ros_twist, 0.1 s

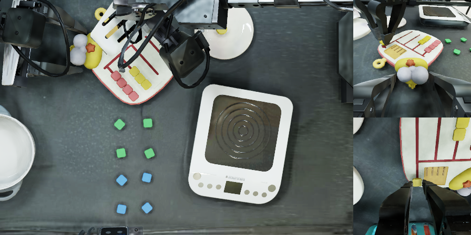R 40 -27 42, 1 3 -100, -68 73 2, 13. L -9 58 17, -14 -87 -47, -99 14 5, 53. Camera -114 -1 884, 0 -11 -99, 0 -99 11

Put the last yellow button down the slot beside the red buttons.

right_twist: {linear: {x: 0.004, y: 0.008, z: -0.017}, angular: {x: 0.00, y: 0.00, z: 0.00}}
right_gripper: {position: 0.000}
left_twist: {linear: {x: 0.000, y: 0.000, z: 0.000}, angular: {x: 0.00, y: 0.00, z: 0.00}}
left_gripper: {position: 0.014}
